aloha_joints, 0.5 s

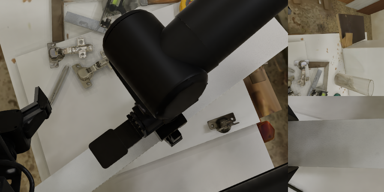R joints -89 -14 105 -122 -92 78 -15, 227 -14 110, 0 0 -100, 96 29 0, 70. L joints 22 12 10 -161 23 80 5, 353 225 199, 80 -11 -59, -15 -99 -2, 107. Camera 161 39 818, 17 -6 -98, -34 -94 0
[0.385, 0.216, 0.177, -2.815, 0.396, 1.398, 0.080, 1.00, -1.561, -0.248, 1.833, -2.128, -1.610, 1.353, -0.263, 0.66]

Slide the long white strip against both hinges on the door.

[0.385, 0.216, 0.177, -2.815, 0.396, 1.398, 0.080, 1.00, -1.497, -0.196, 1.891, -1.883, -1.899, 1.227, -0.566, 0.52]
